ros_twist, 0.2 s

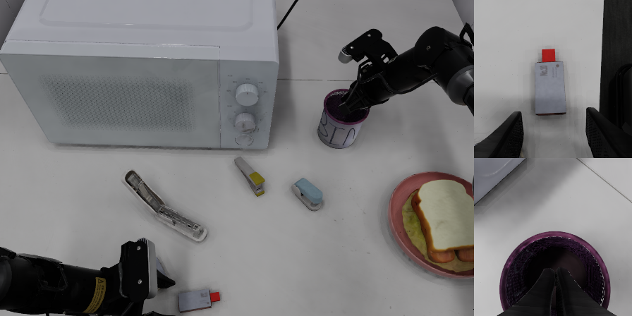R 551 -221 114, 37 34 -86, 66 -75 0, 3. L 181 102 40, 11 -64 -76, -99 -17 0, 49. Camera 5 6 708, 56 -1 -83, 1 -100 2

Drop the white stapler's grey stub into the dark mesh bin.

right_twist: {linear: {x: 0.000, y: 0.000, z: 0.000}, angular: {x: 0.00, y: 0.00, z: 0.00}}
right_gripper: {position: 0.028}
left_twist: {linear: {x: 0.000, y: 0.000, z: 0.000}, angular: {x: 0.00, y: 0.00, z: 0.00}}
left_gripper: {position: 0.050}
